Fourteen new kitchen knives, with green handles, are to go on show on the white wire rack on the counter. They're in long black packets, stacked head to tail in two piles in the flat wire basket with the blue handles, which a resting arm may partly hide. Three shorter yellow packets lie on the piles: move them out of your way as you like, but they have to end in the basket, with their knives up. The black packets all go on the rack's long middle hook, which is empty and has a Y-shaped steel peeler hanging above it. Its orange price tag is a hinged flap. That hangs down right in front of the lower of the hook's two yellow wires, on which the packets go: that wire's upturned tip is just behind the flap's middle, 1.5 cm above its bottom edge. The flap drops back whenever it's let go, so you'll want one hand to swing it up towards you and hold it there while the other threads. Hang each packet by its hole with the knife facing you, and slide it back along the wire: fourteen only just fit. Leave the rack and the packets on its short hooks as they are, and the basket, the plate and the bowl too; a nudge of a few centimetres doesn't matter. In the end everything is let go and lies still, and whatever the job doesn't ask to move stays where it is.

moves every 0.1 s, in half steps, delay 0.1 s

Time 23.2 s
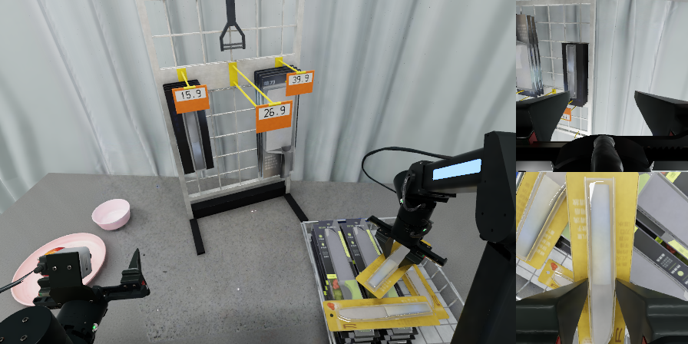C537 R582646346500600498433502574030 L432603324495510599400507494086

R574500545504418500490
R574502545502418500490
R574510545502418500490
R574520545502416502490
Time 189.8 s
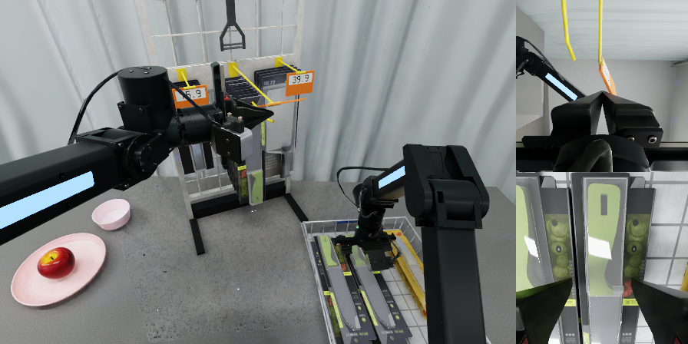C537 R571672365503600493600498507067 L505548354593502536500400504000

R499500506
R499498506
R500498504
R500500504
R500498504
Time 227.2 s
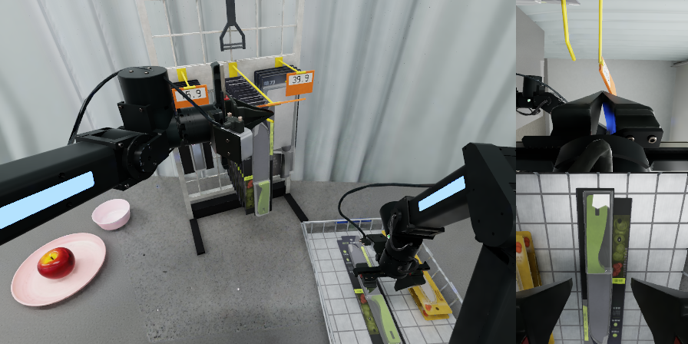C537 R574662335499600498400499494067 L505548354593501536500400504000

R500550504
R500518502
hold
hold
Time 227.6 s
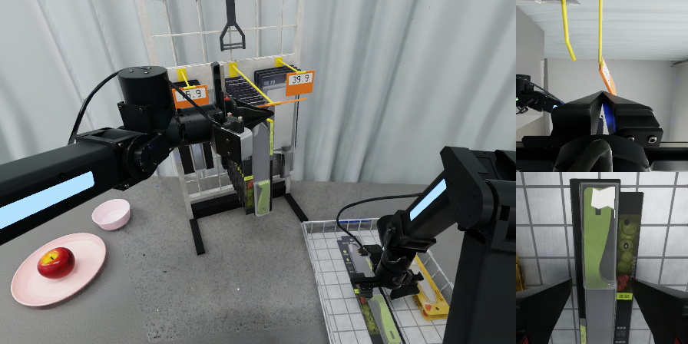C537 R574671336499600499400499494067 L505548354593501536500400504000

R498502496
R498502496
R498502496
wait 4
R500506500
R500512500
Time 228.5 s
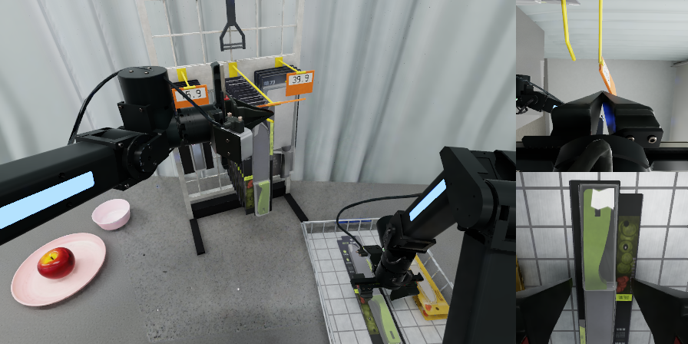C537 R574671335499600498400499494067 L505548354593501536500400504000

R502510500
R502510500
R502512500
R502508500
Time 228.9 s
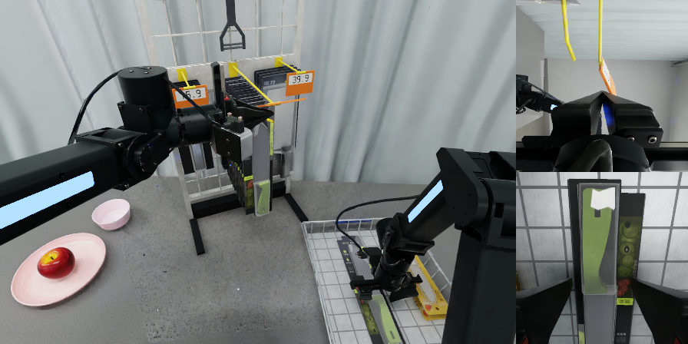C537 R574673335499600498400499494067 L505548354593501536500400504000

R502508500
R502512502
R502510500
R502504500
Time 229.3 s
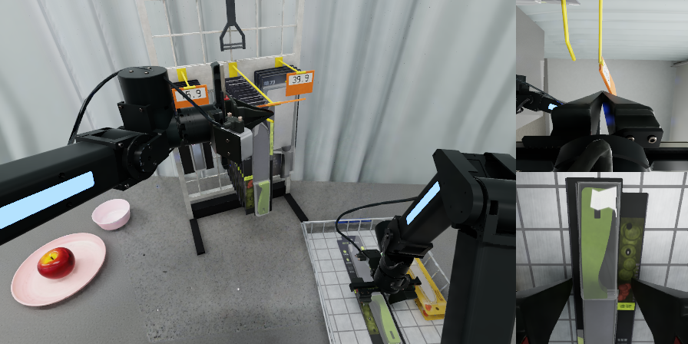C537 R574675335499600498400499494067 L505548354593501536500400504000

hold
hold
hold
R502500500500502500460
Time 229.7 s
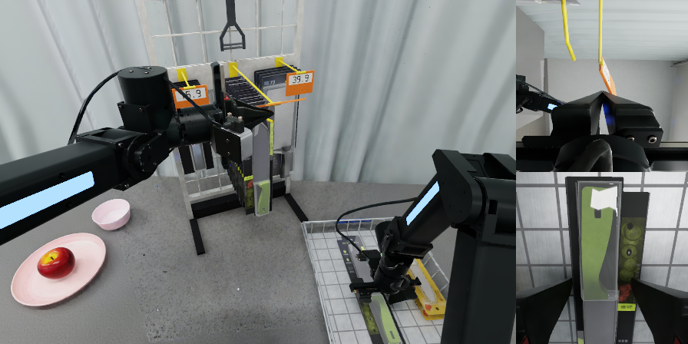C537 R574676335499600498400499494067 L505548354593501536500400504000

R502500500500500500460
R500500500500500500460
R500500500500500500460
R500500500500500500460
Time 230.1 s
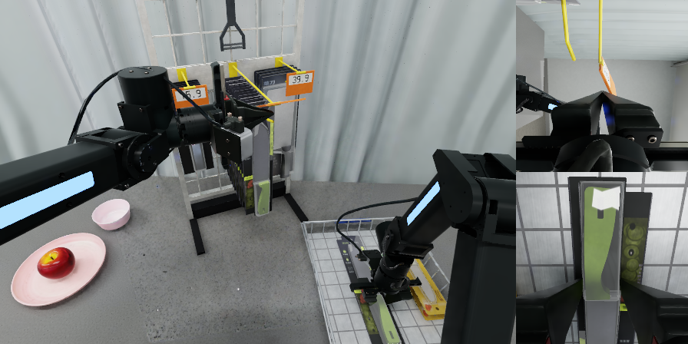C537 R574676335499600498400499494042 L505548354593501536500400504000

R500500500500500500460
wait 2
R500474500
R500446500
R498402502502500500490
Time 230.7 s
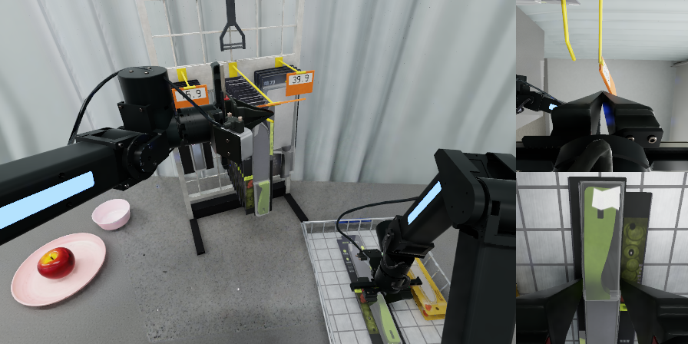C537 R574673335499600498400499494042 L505548354593501536500400504000

R496376502
R471368507520496496490
R449374507535494493490
R421394511555492495490
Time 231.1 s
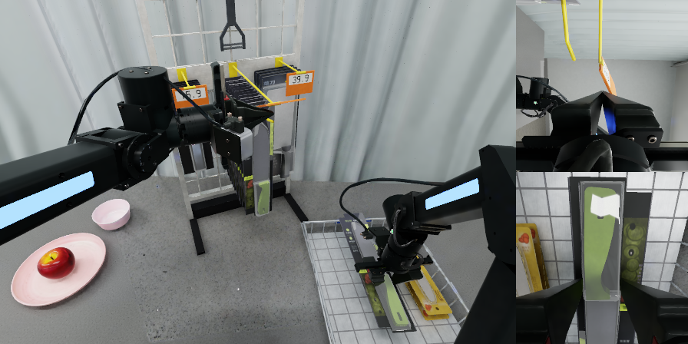C537 R571651336500600508400501491042 L505548354593501536500400504000

R410408518571494496490
R399414527582494505490
R396406537587494516490
R396402539586494530490
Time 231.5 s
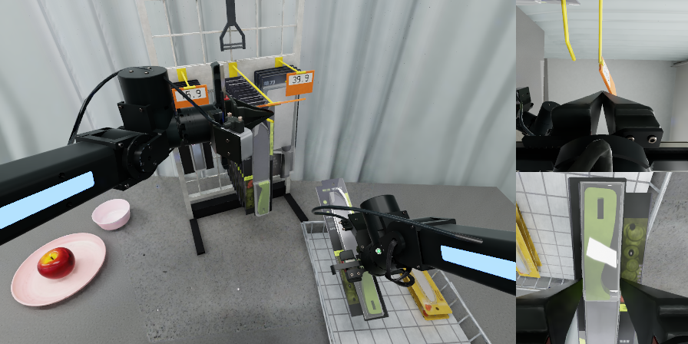C537 R553635337497588548401505484042 L505548354593501536500400504000

R396400539585494538490
R400402537576492543490
R406402536570490547490
R408410536563488534490
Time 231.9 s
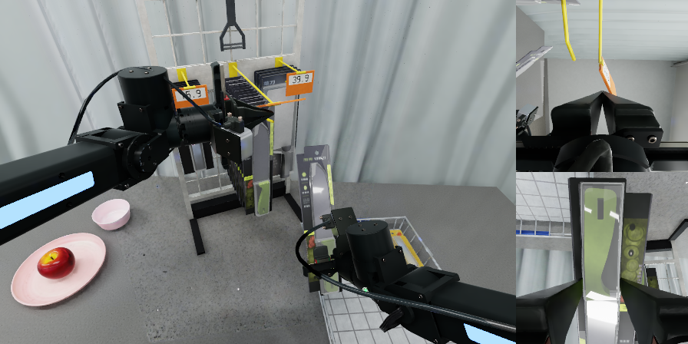C537 R533622341476556580403494475042 L505548354593501536500400504000

R407418534558488521490
R417434533548490504490
R427448531541494492490
R460460524529500493490
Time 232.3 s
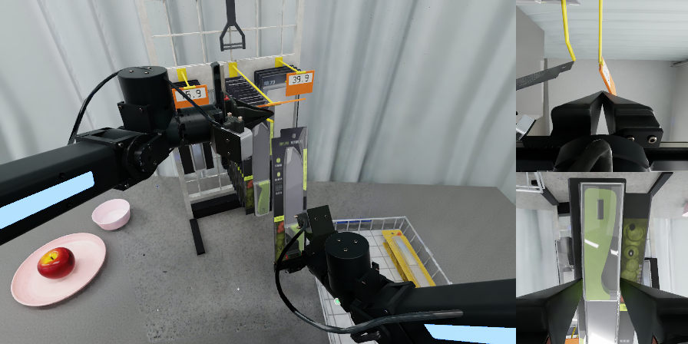C537 R516615346463531588407495463042 L505548354593501536500400504000

R487464515518502500490
R501468510512504503490
R499474508508502505490
R499476508508504505490
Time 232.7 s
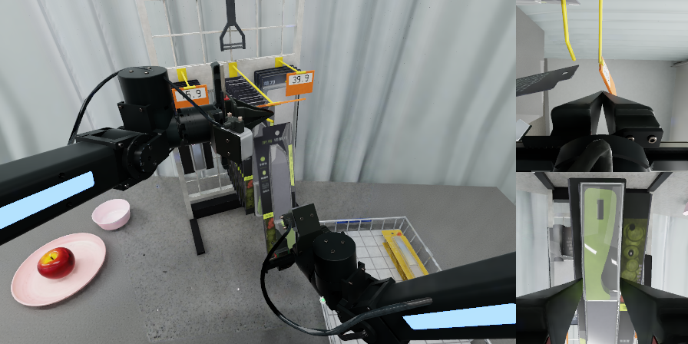C537 R513613347463526589408501462042 L505548354593501536500400504000

R499476508508504505490
R499480506506502505490
R498488502
R498494502
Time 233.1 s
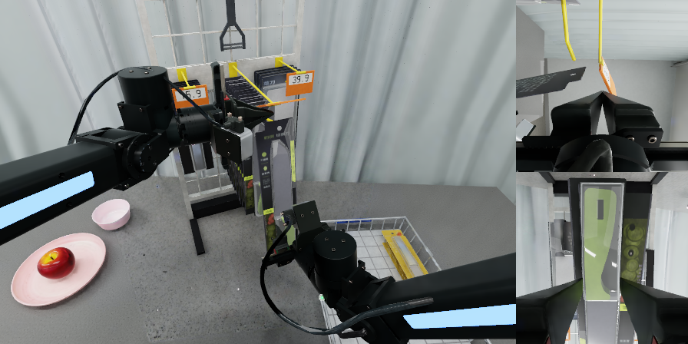C537 R513611348464523590407501463042 L505548354593501536500400504000

hold
hold
hold
hold
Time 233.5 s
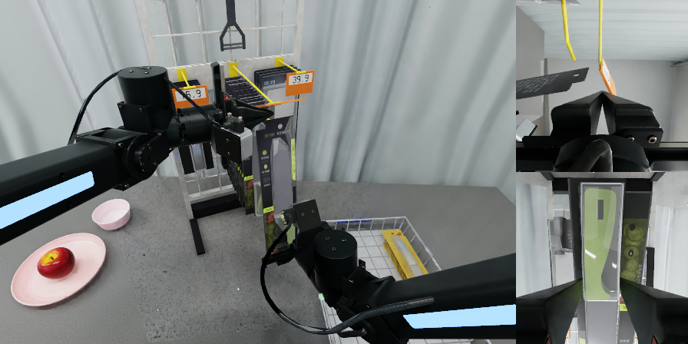C537 R512610348464522591407501463042 L505548354593501536500400504000

R495500506
R491498513
R490498519
R490500521
R490502521
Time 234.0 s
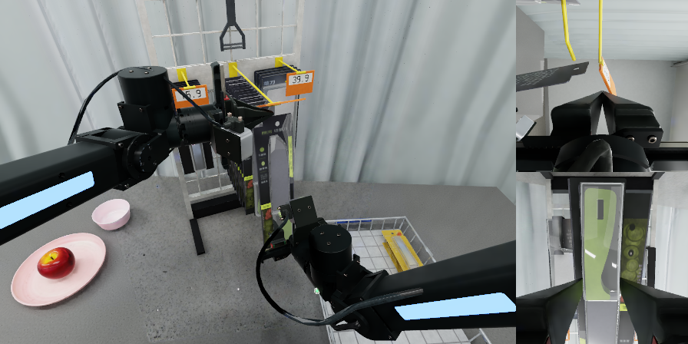C537 R511610351464522591407500463042 L505548354593501536500400504000

R490502521
R492504519
R492506519
R492506519
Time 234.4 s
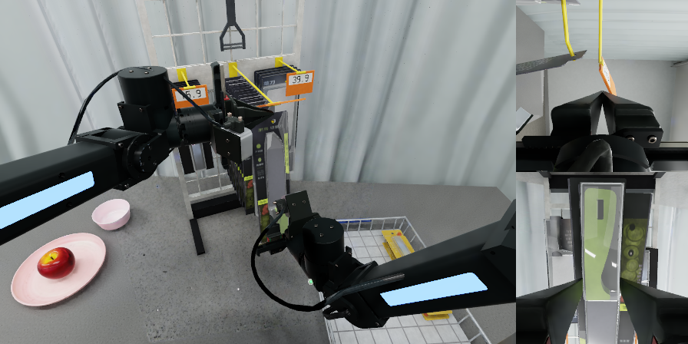C537 R509611355465522591407500464042 L505548354593501536500400504000

R490506519
R490506519
R492504521
R495502514
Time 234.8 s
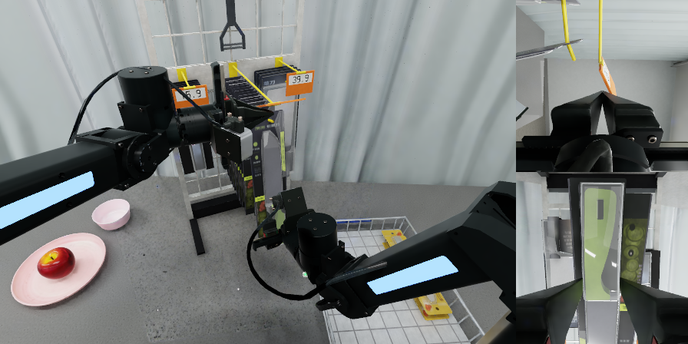C537 R508612359464522591407500463042 L505548354593501536500400504000

R498500504
hold
hold
R490504521506498503490
R480506542514498505490
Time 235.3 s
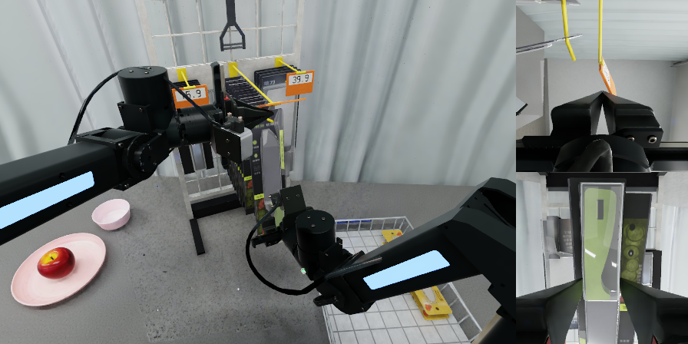C537 R507612361464522591407500463042 L505548354593502536500400504000

R475506558518500506490
R474502562519500508490
R484502539514500505490
R495500514506498503490
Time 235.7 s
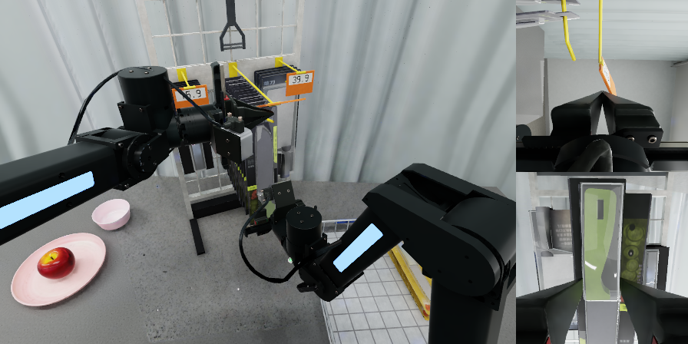C537 R503613371464512593407500464042 L505548354593502536500400504000

hold
hold
hold
hold
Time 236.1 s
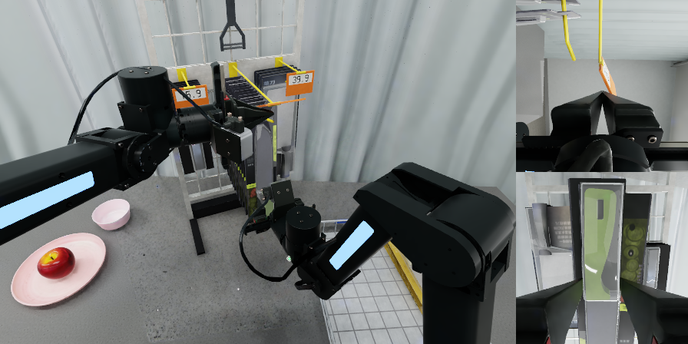C537 R502613372463510593407500463042 L505548354593502536500400504000

R500502500500500498528
R502502500500500498528
R500502498500500500524
R500508498498500498507
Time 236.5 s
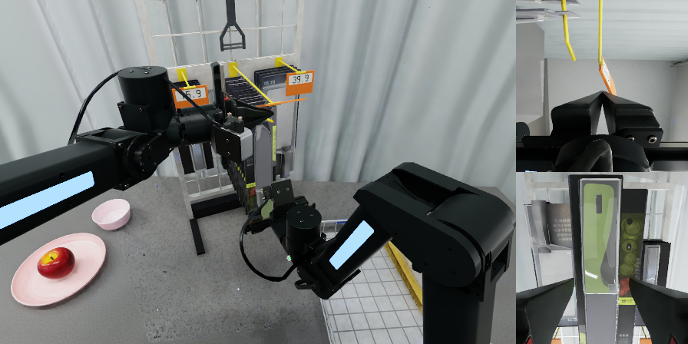C537 R502612372463508593407500463065 L505548354593502536500400504000

R500508498
R500508498
R500508498
R500506498
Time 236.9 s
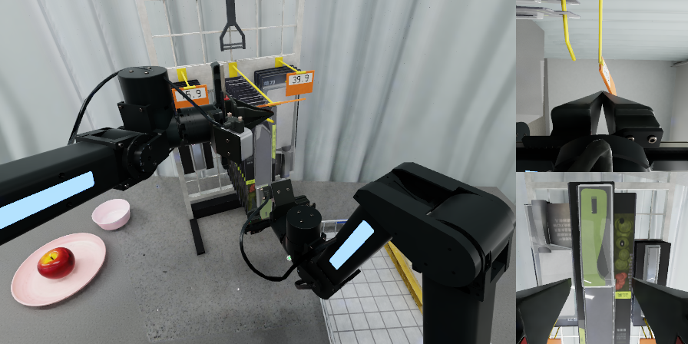C537 R502612372463509593407501463069 L505548354593502536500400504000

R505504488 L499508506
R508500481 L497516512
R513492467 L496528522
R518486459 L491540529500500500500
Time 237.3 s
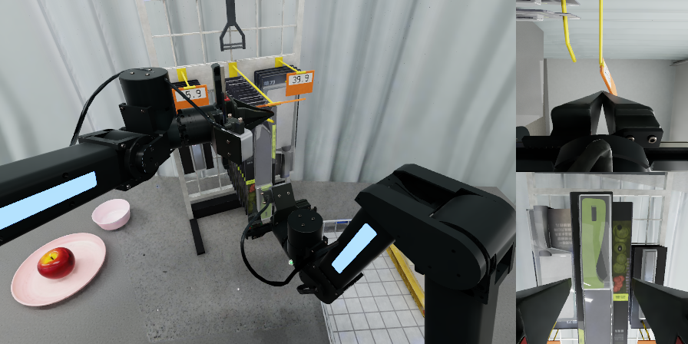C537 R503614369463511592407501462069 L505548355593501536500400502000

R529484465502506502500 L487536537
R537484471502508502500 L484526539
R547484490502512502500 L472516524
R552486503502516502500 L461516506
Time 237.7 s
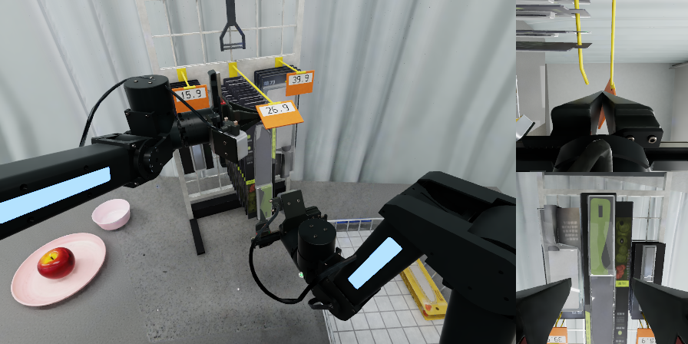C537 R508612363465511593407502464069 L502552363592500538499400501000

R555486511502518502500 L457514490
R555490513500518502500 L458514480
R555490515500518502500 L466510479
R555490515500518500500 L472512481
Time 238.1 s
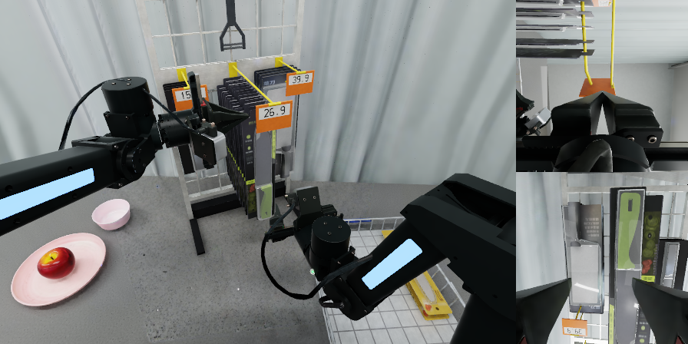C537 R518610364474510596403501474069 L494553362592499538499400501000

R555490513500518500500 L485512489
R555490513502516500500 L495512491
R547492510502514502500 L501512494
R537490509502512502500 L500512496
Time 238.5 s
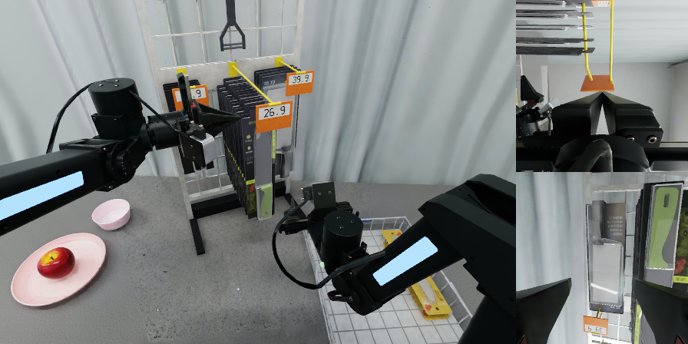C537 R528609367484510598401502484069 L491553361593499538499400501000

R522490506502508502500 L500512496
R512494503 L500512496
R504496500 L500512496
R504494500 L500508498
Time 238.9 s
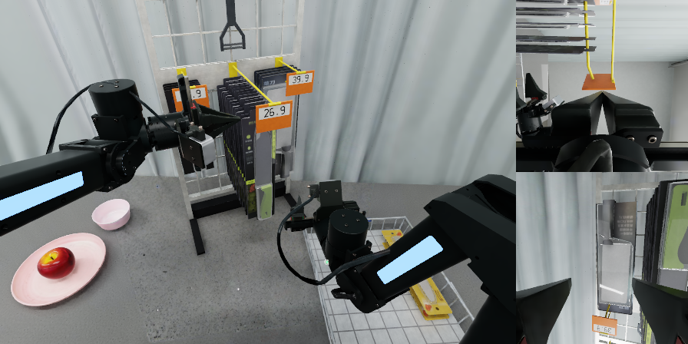C537 R531609368488510599401502488069 L491553360593500537499400502000

R504494500
R504494500
R502496500
hold
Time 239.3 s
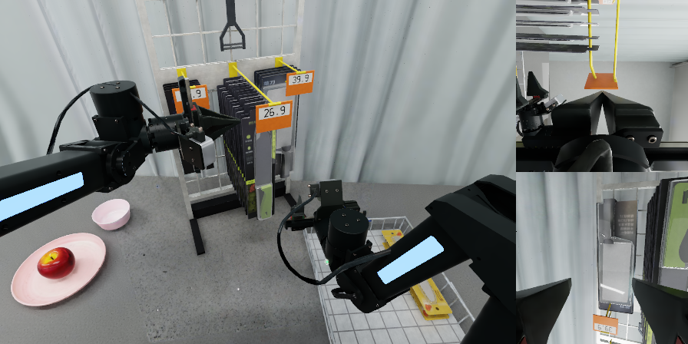C537 R531608368488509599401501488069 L491554360593501537500400503000

hold
L477508484502500500540
L457514470500500500540
L423522445502500500540
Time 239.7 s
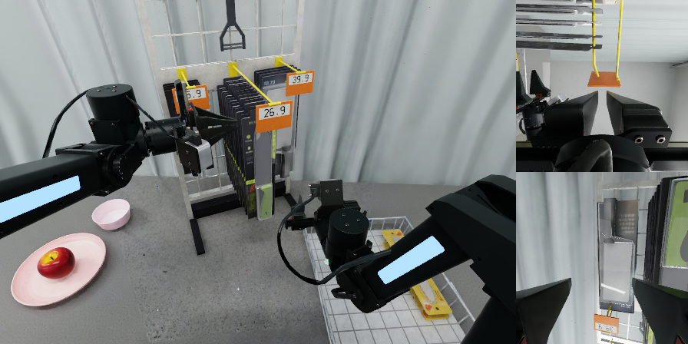C537 R531608368489509599401501489069 L488556358593501537500400504021

L402528429504502500530
L408526431504502498516
L427520441504504498506
L463508466
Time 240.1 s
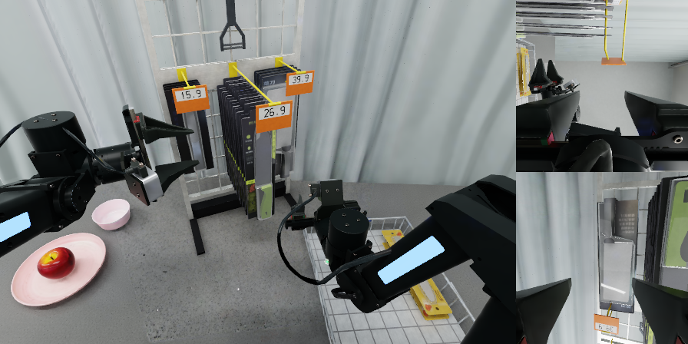C537 R531608368489509599401501489069 L471561347593500538499400503060

L487500487
L500498496
hold
hold
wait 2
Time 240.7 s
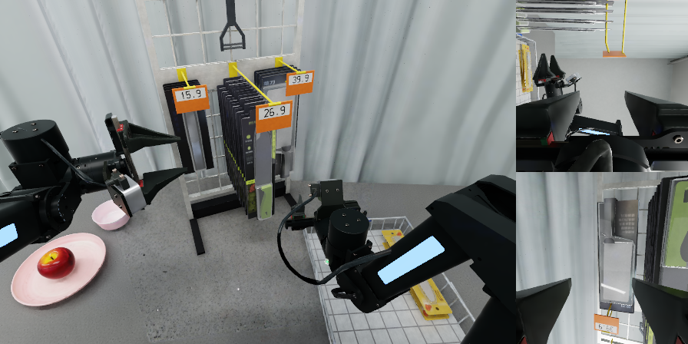C537 R531608368489509599401501489069 L468562344593500536499400502060

hold
hold
hold
hold
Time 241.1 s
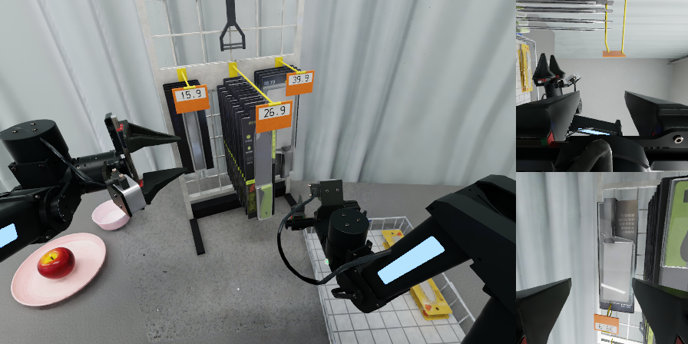C537 R531608368489509599401501489069 L468561344593499536499400502060

hold
hold
hold
hold
